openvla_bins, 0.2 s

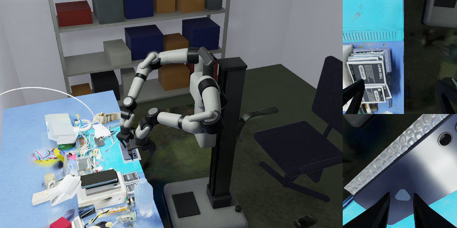R -246 172 1908, 0 82 57, -44 51 -74, 28. L -146 209 1681, 0 83 57, 96 -16 24, 88. Base. Camera 1249, 0 -83 -56

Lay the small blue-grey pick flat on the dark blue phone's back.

127 114 119 129 128 129 84 128 128 128 128 128 128 255 128 128 128
